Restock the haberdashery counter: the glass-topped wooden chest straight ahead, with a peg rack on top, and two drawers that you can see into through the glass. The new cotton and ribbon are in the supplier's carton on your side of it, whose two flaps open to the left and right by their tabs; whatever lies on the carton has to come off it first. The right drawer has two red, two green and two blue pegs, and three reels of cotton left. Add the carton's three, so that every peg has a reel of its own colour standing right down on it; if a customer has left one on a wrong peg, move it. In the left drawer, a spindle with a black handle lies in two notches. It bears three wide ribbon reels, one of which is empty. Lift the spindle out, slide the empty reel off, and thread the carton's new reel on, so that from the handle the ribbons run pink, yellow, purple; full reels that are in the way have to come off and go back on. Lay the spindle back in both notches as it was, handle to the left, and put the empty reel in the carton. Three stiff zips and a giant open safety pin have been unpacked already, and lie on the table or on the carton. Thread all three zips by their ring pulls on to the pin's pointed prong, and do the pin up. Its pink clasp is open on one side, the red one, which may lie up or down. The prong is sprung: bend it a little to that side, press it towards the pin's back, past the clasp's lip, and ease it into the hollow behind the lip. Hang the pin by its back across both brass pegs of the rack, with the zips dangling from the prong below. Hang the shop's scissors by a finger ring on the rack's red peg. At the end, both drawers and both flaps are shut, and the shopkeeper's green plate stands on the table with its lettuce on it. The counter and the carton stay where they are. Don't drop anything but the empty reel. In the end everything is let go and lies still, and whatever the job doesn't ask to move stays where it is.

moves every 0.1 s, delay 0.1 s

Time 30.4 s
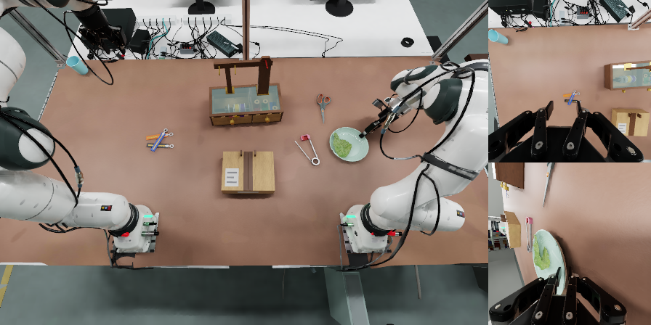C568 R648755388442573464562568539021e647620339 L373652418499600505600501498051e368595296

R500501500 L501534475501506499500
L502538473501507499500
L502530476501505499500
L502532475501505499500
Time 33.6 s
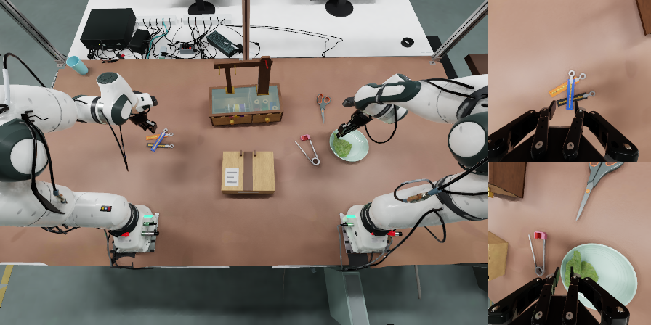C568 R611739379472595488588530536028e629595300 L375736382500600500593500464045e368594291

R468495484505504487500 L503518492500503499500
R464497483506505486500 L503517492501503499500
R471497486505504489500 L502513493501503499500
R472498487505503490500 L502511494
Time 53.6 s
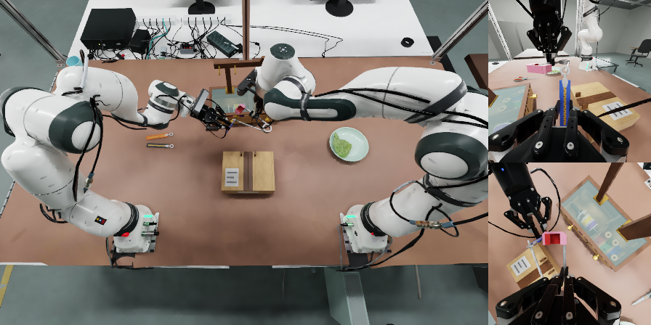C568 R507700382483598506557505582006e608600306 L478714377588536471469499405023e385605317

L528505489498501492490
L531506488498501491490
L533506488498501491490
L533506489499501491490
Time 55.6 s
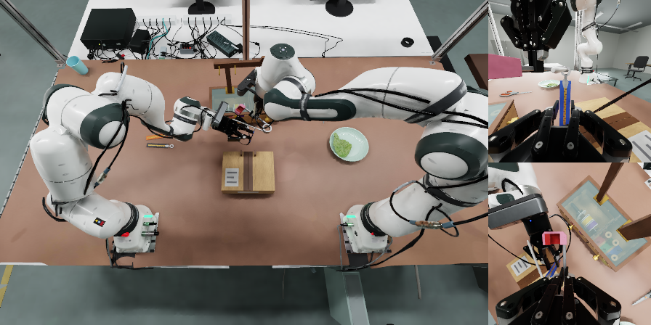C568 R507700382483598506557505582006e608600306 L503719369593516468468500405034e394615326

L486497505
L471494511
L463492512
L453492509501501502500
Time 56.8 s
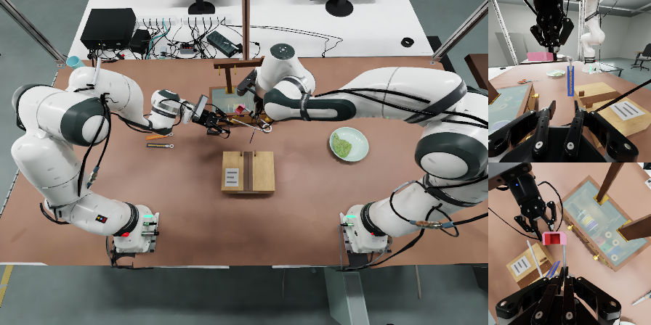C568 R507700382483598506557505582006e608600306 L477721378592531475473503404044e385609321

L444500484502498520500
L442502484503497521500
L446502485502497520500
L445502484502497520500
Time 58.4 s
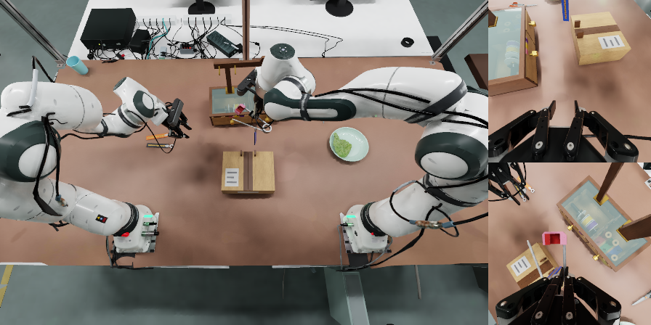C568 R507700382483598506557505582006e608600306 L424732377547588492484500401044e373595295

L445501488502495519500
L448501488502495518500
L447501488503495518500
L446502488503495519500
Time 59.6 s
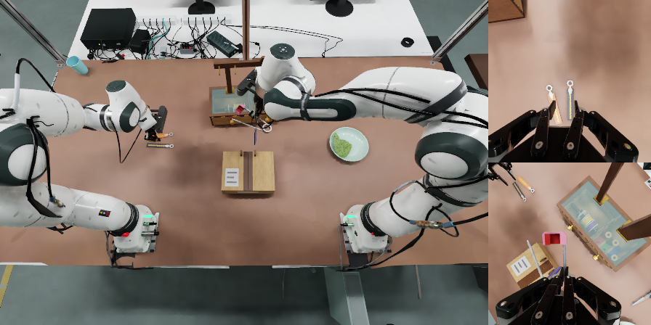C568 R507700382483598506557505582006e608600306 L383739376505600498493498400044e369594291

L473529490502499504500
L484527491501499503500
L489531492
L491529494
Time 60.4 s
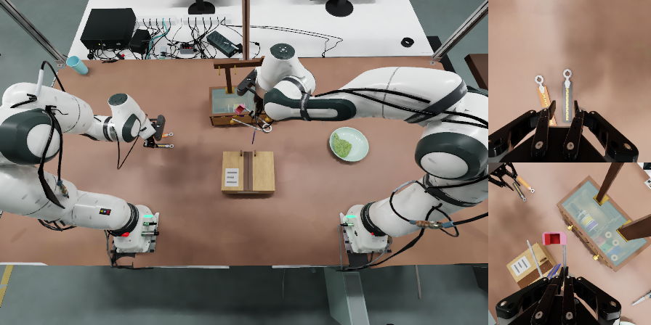C568 R507700382483598506557505582006e608600306 L378754374503600499495499400044e370597302

L492511497
L492510497
L492509497
L493507498
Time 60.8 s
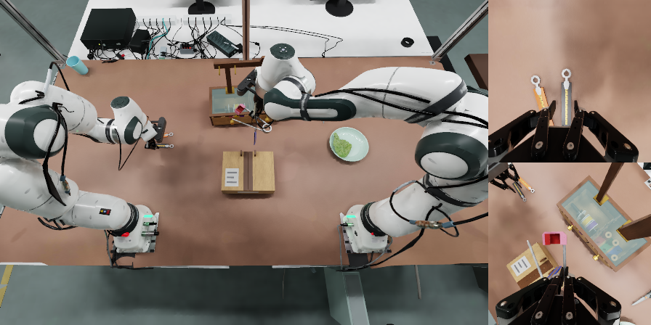C568 R507700382483598506557505582006e608600306 L378757374503600499495499400044e370598305

L493506498
L493505498
L493505499
L493504499
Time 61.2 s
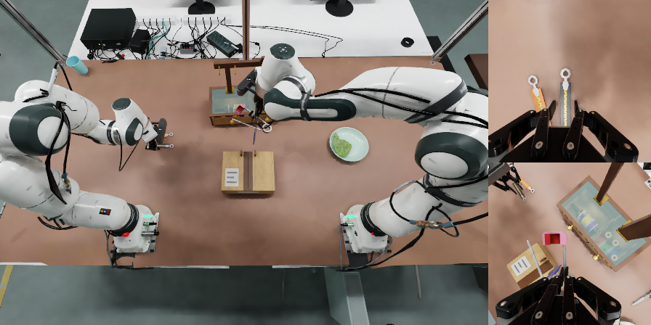C568 R507700382483598506557505582006e608600306 L378758374503600499495499400044e370598307

L493504499
L493502499
L493502499
L493502499
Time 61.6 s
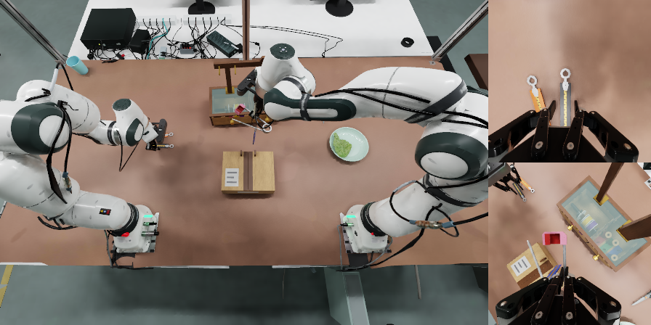C568 R507700382483598506557505582006e608600306 L378759374503600499495499400044e370599308

L493502499
L493502499
L494502498
L495502498
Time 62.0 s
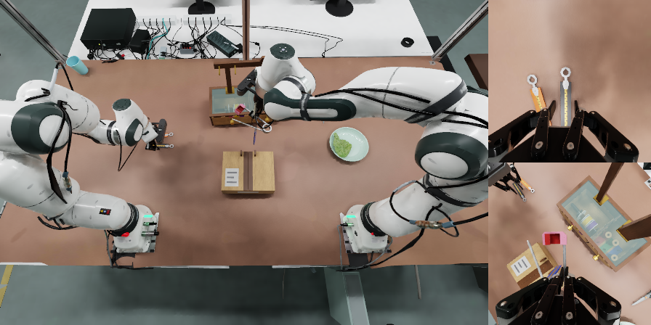C568 R507700382483598506557505582006e608600306 L377759374502600500494500400045e370599308

L497502498
L498502497
L498502497
L499502497
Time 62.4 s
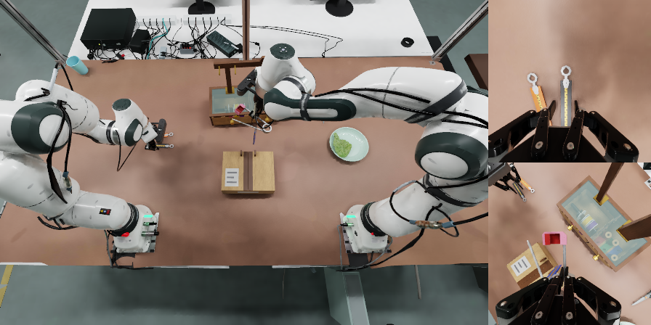C568 R507700382483598506557505582006e608600306 L376759374501600500495500400045e370599308

L499501497499500500460
L499501497499500500460
L499499497499500500460
L499499496499500500474
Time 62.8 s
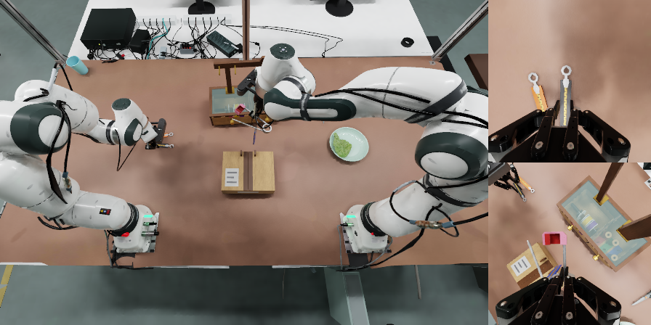C568 R507700382483598506557505582006e608600306 L376759375501600500495500400025e370599307

L499499496499500500477
L499498496499500500477
L499498495499500500477
L499498495
L501479496
L502460496
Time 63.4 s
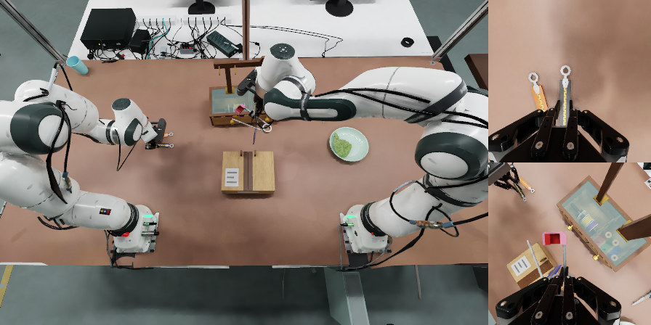C568 R507700382483598506557505582006e608600306 L376759375501600500495500400023e370598307

L514451497499502495490
L526445501500503490490
L540450501500504484490
L551458500500505480490
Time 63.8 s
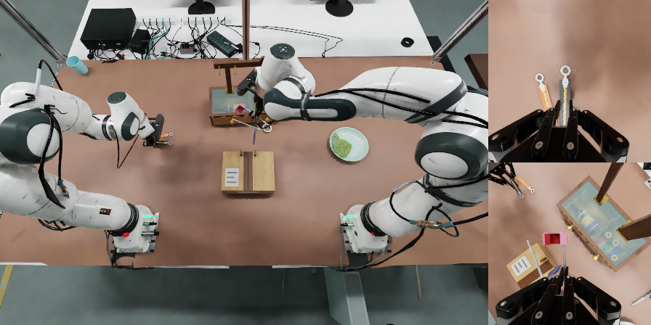C568 R507700382483598506557505582006e608600306 L378750375505600498495498400023e369596300

L549468499500505482490
L553471500499506482490
L555471501499506481490
L557470502499506480490
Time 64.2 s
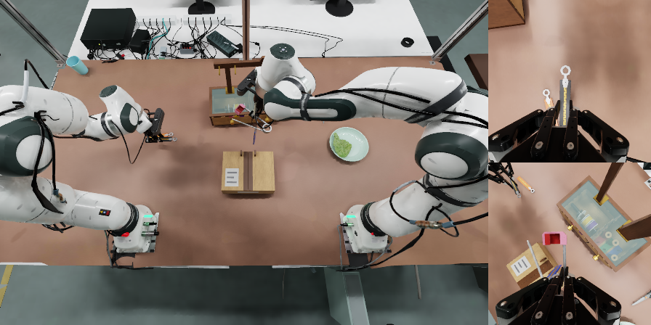C568 R507700382483598506557505582006e608600306 L390743376522597496491498400023e369594295

L559468503499506479490
L561467503499506478490
L559468503499506478490
L560468504499506478490
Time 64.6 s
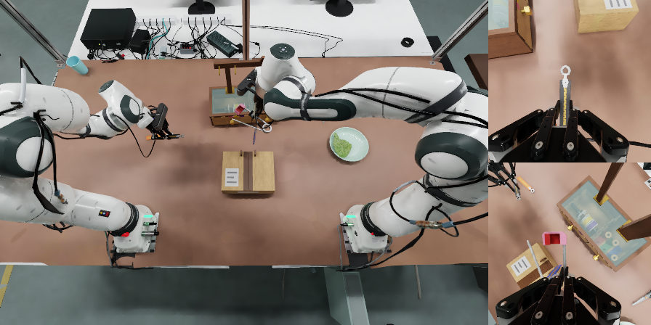C568 R507700382483598506557505582006e608600306 L401738377537593492488497401023e370594294

L561469505499506477490
L559471505499506478490
L560472506498506478490
L562473507498506478490
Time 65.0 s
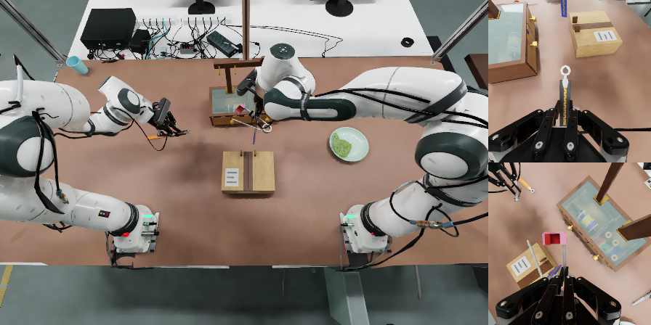C568 R507700382483598506557505582006e608600306 L414731377553584488483497401023e370595295

L561473508498505478490
L562473508498505478490
L563472508498506477490
L561472508498506478490
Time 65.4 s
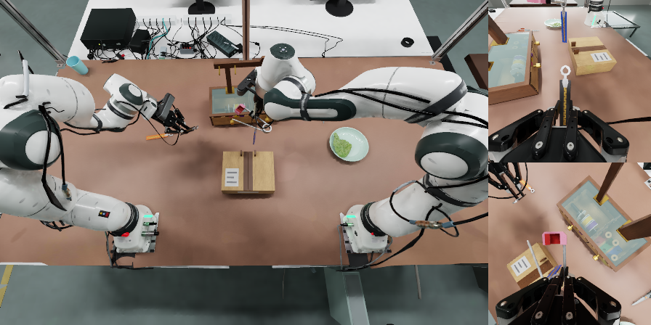C568 R507700382483598506557505582006e608600306 L428725378568571482478496402023e372596301

L562471509498505477490
L563470509498505477490
L561470509498505477490
L561470508498505477490
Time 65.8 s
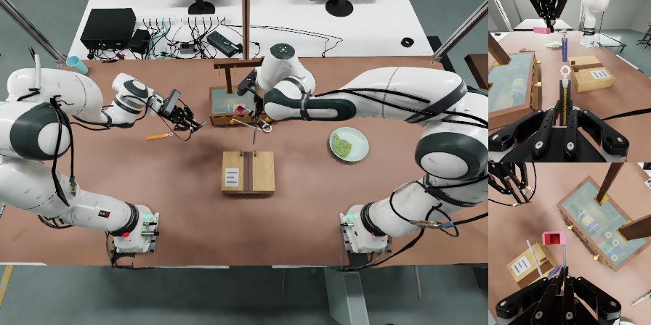C568 R507700382483598506557505582006e608600306 L440720379578559477474496403023e373599307

L562470508498504477490
L558471508498504479490
L555477504499503483490
L551481501501502487490
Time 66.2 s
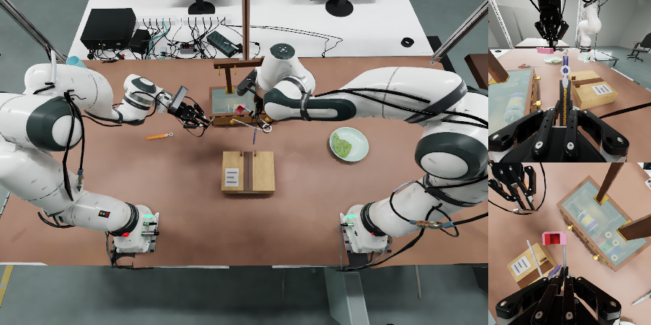C568 R507700382483598506557505582006e608600306 L453715380585544471470495405023e375602313

L547484498502501490490
L542484497502501491490
L537485497503500492490
L533486499503499493490
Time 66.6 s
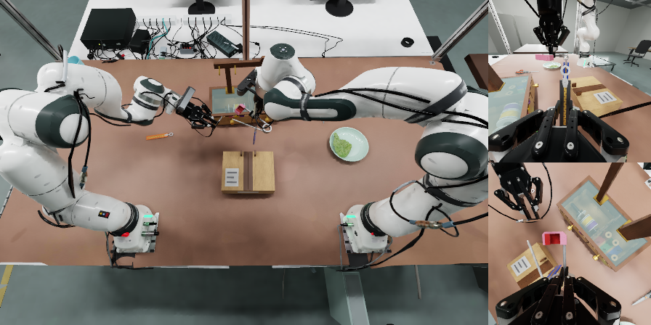C568 R507700382483598506557505582006e608600306 L461715379587539469468495405023e377604317

L530488500503499494490
L528488500504499495490
L528488500504499495490
L526488501504499495490
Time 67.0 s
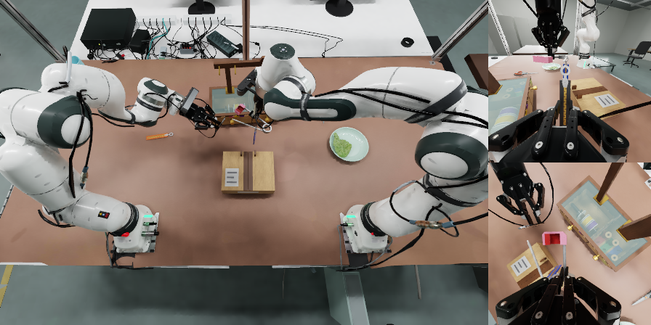C568 R507700382483598506557505582006e608600306 L465715378587538469468495405023e378604317

L526488500503499495490
L526488500503499495490
L524488501503499495490
L522487501503499495490
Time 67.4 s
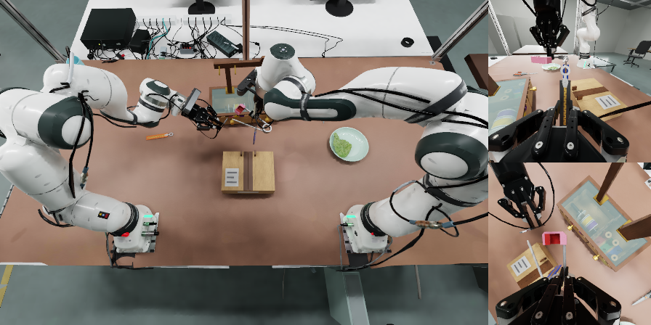C568 R507700382483598506557505582006e608600306 L467715378587538469468496405023e379604317

L521487502503499495490
L520487503503499495490
L519487503503499495490
L519487503503499495490
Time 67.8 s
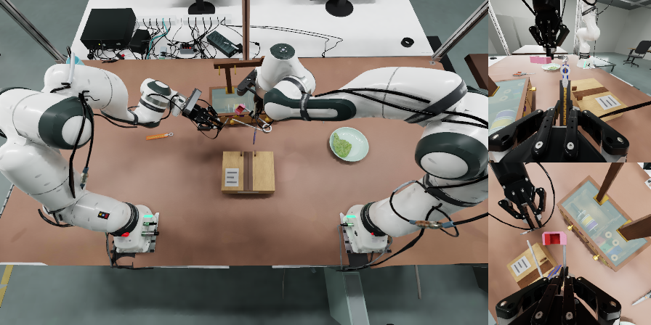C568 R507700382483598506557505582006e608600306 L468715378587538469468496405023e379605317

L517489502503499495490
L511493501502500497490
L505496500
hold
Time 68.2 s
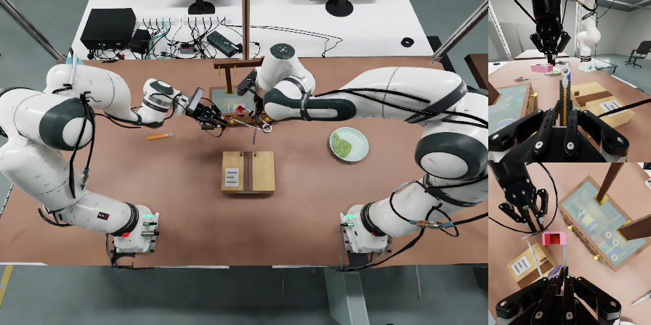C568 R507700382483598506557505582006e608600306 L473712378589535470468499405023e380605317

L498499501
L498500501
L498500500
L498500500
L498500500
L498500500
L498500500
L498500500
L498500500
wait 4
L502500498
L504500497
L504501497
L505501497
L505501497
L505500497
L505500497
L505500497
L505501497
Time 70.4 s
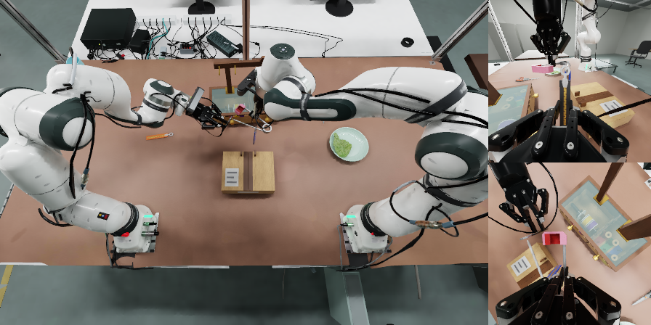C568 R507700382483598506557505582006e608600306 L473712378589535470468500405023e380605317

L504501498
L504502499
L504503499
L505503500
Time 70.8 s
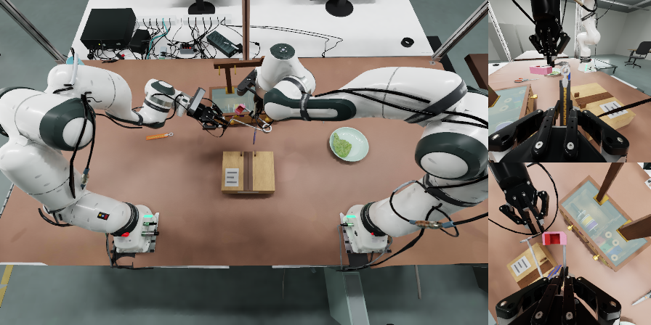C568 R507700382483598506557505582006e608600306 L474712377589535470468499405023e381605317

L505503500
L505503500
L505503500
L504503501
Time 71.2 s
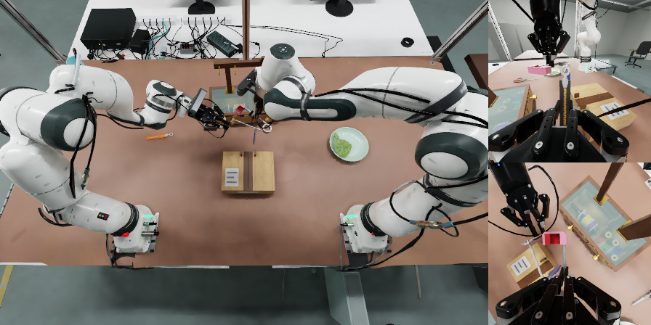C568 R507700382483598506557505582006e608600306 L476713377589535470468499405023e381605317

L504503501
L503502502
L502501502
L501500502
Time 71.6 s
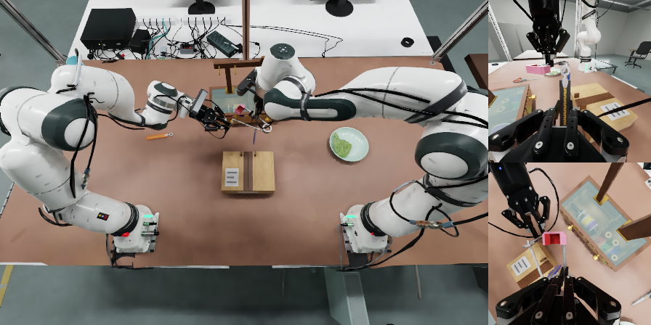C568 R507700382483598506557505582006e608600306 L476713376589535470468499405023e382605317

L501500503
L501500503
L501500502
L501500502
L501500502
L501499502
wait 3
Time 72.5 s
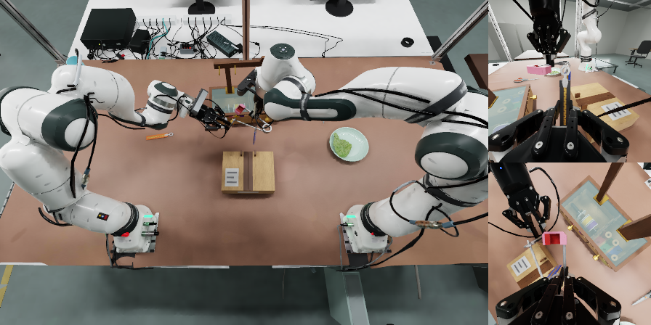C568 R507700382483598506557505582006e608600306 L477713377589535470468500405023e382605317

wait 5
L504501499
L507502497499500499490
L514503495499500497490
L519504494498500495490
L523505493498500494490
L525506492498500493490
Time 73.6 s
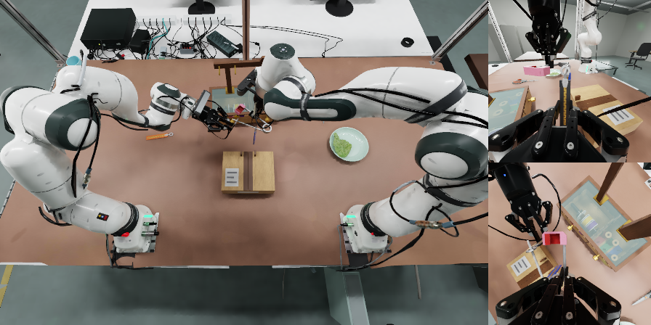C568 R507700382483598506557505582006e608600306 L481714376590533470468499405023e383606319

L526506492498500493490
L527506492498500492490
L527505492498500492490
L527504492498501492490
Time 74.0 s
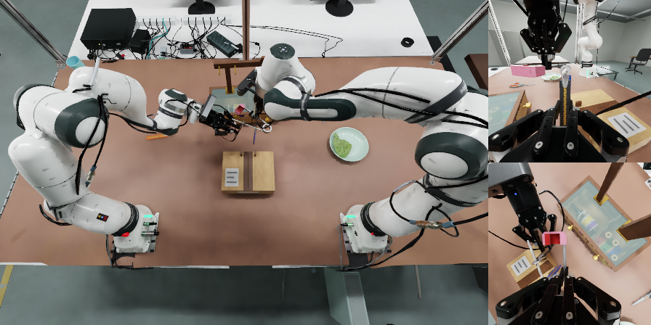C568 R507700382483598506557505582006e608600306 L490717373592525470469499405023e386610323

L525503492498501493490
L524502493498501493490
L520501494499500494490
L516501496499500494490
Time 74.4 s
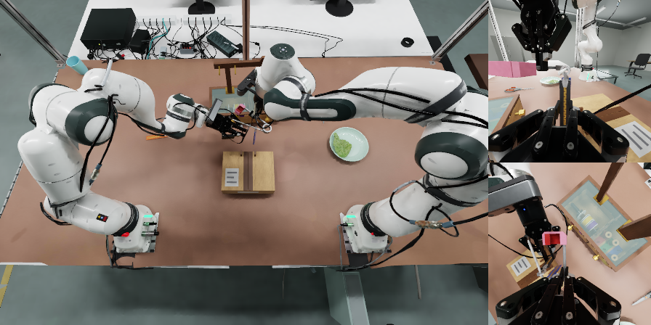C568 R507700382483598506557505582006e608600306 L496718371593520469469499405023e388613326

L511500497499500496490
L507499499500500496490
L505498500
L503498500
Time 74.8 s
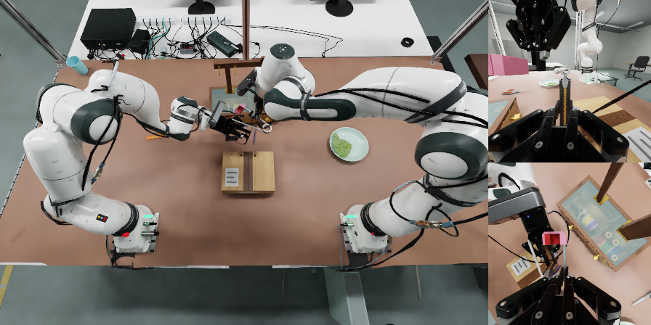C568 R507700382483598506557505582006e608600307 L500719369593517469468499405023e390615327

L502498500
L502498500
L501498500499500498515
L501498500499500499515
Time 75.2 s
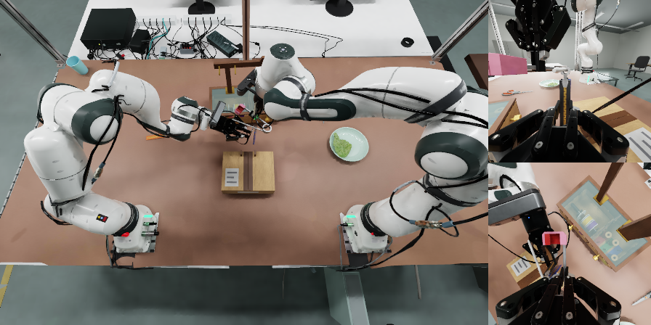C568 R507700382483598506557505582006e608600307 L500719369594516469469500405023e390615328

L501498500500500499515
L500498500500500499508
L486496504
L471494509
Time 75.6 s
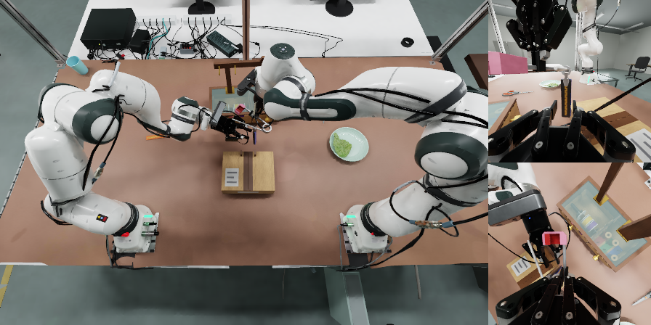C568 R507700382483598506557505582006e608600307 L500718370594516469469500405038e390615328

L463493511
L451494511501500502500
L445495506501501505500
L446495500502502506500
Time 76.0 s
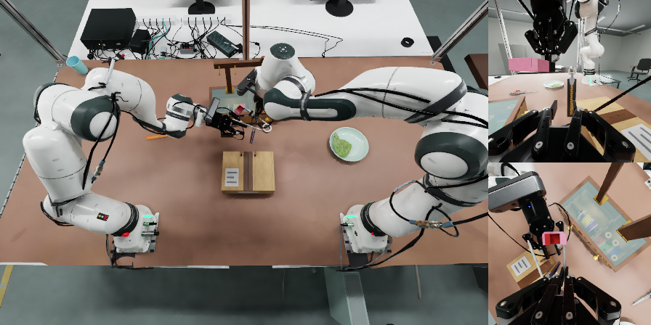C568 R507700382483598506557505582006e608600307 L493718376595514472471500404038e387615329

L444496495503500511506
L442498491503499515506
L443500488503498517506
L441502486503496520500
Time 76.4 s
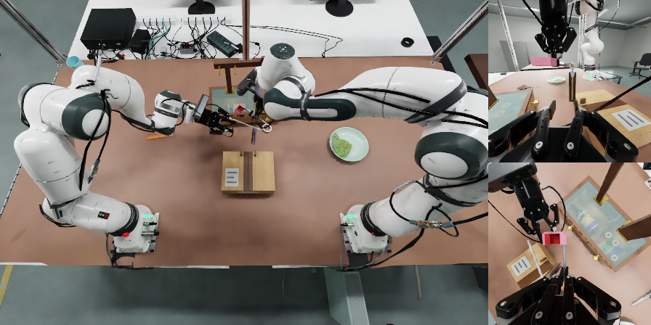C568 R507700382483598506557505582006e608600307 L480718379594521474473501404044e382612326

L439503486503495521500
L439503485503495521500
L438503485503495522500
L437503486503495522500
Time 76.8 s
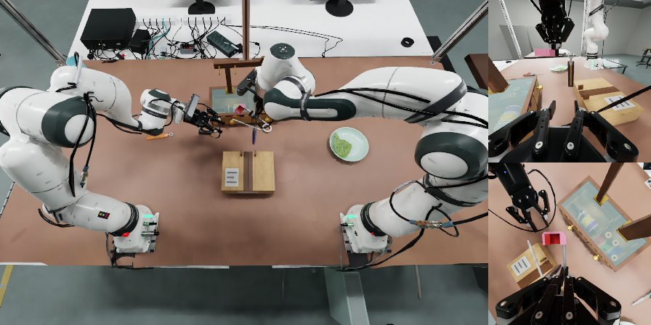C568 R507700382483598506557505582006e608600307 L467721379591537480478501402044e379605318

L438503486502494521500
L438502486502494521500
L437503486502494521500
L439502486501494520500
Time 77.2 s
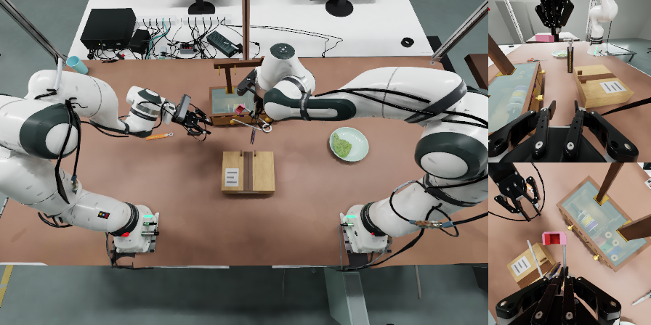C568 R507700382483598506557505582006e608600307 L453723379583553486483501401044e376599308

L438502487501493520500
L438502487501493521500
L439502487501493520500
L439501487501493520500
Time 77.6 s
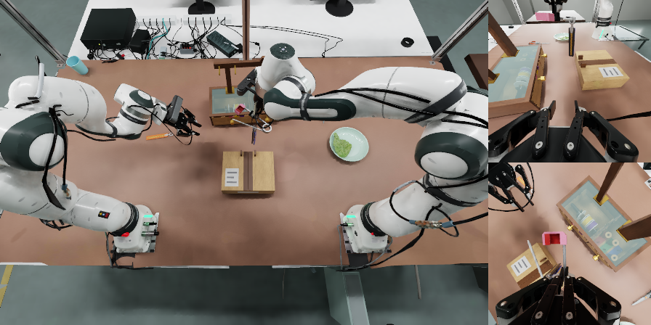C568 R507700382483598506557505582006e608600307 L438726378573568492489499401044e374596300

L438501488501493520500
L440501488501493520500
L440501489501493520500
L439501489501492520500
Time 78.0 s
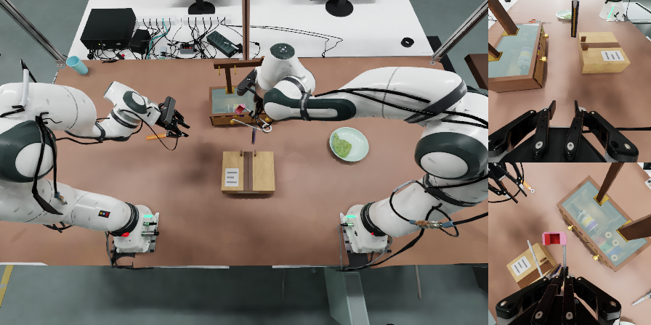C568 R507700382483598506557505582006e608600306 L423728378560580496495499400044e372594293

L441501490501492519500
L440501491501492520500
L440501491501493520500
L442500492501493519500
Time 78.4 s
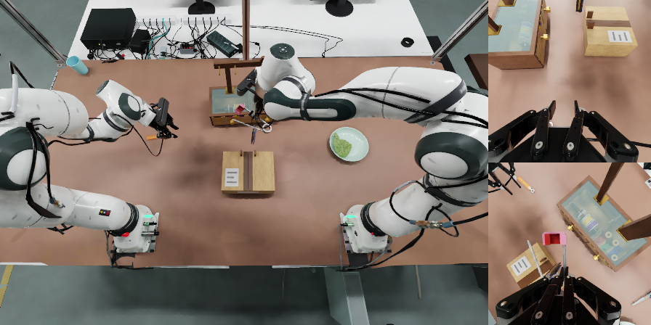C568 R507700382483598506557505582006e608600306 L408731377545589499501498400044e370593288

L442501493501493519500
L442501494500492520500
L444501495500492520500
L446502498500492520500
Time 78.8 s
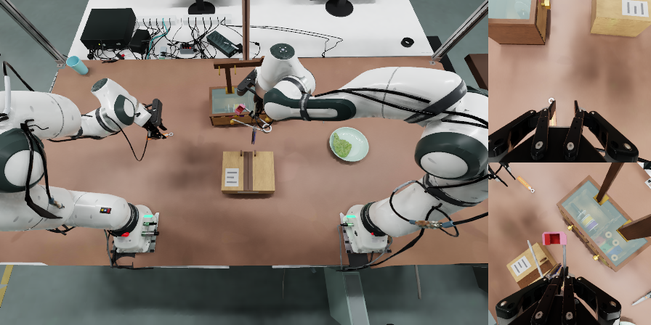C568 R507700382483598506557505582006e608600306 L393733377528596499508497400044e369593287

L446503501501493520500
L451503502501493518500
L462508514501494515500
L472513526501496512500
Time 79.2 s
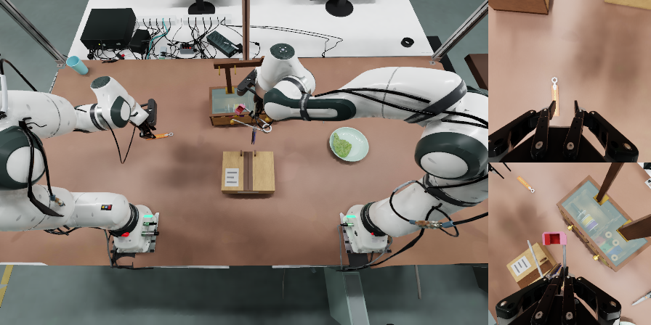C568 R507700382483598506557505582006e608600306 L378735379510600499515498401044e369593288

L481516531500497509500
L488528529500498507500
L491537523500498505500
L493533515500498504500
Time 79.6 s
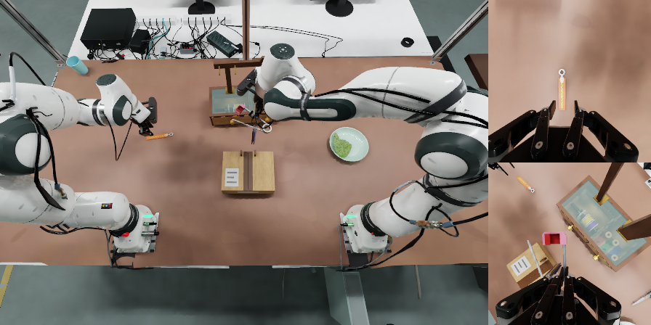C568 R507700382483598506557505582006e608600306 L375741385503600499517498402044e368595297

L493532509
L493527506
L492523505
L492517505
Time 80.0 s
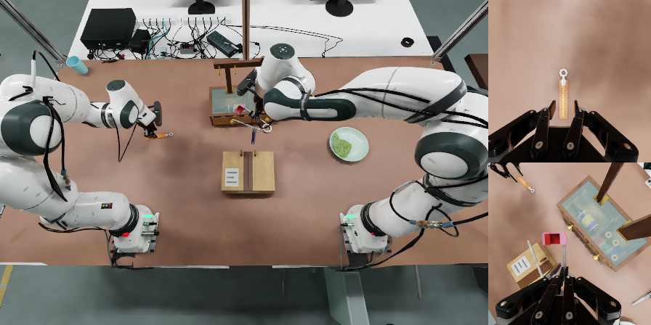C568 R507700382483598506557505582006e608600306 L375751386503600498518497402044e367598307

L492514505
L492511505
L492509505502500502500
L492508504
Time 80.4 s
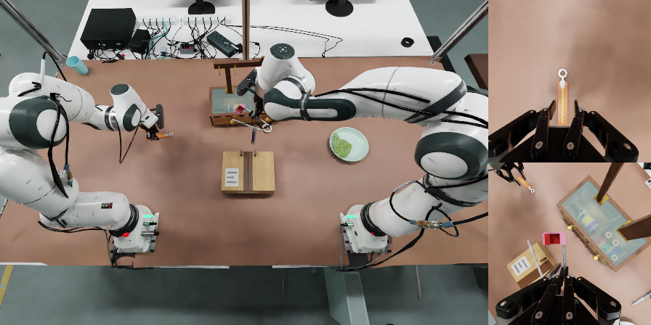C568 R507700382483598506557505582006e608600306 L375755386503600498518497402044e367600311

L491508504
L491508504502500502500
L491505504502500503500
L491503504502500503500
